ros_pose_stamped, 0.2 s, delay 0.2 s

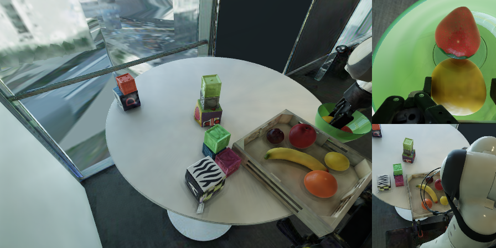R 413 -227 40, 13 5 -99, -35 94 0, 65. Camera 324 438 505, 58 -38 -72, -55 -83 -1
pose: {position: {x: 0.4131, y: -0.2269, z: 0.0403}, orientation: {x: -0.177, y: 0.982, z: 0.011, w: 0.069}}
gripper: {position: 0.0650}

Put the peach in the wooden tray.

pose: {position: {x: 0.4096, y: -0.2268, z: 0.0296}, orientation: {x: -0.183, y: 0.981, z: 0.015, w: 0.062}}
gripper: {position: 0.0646}
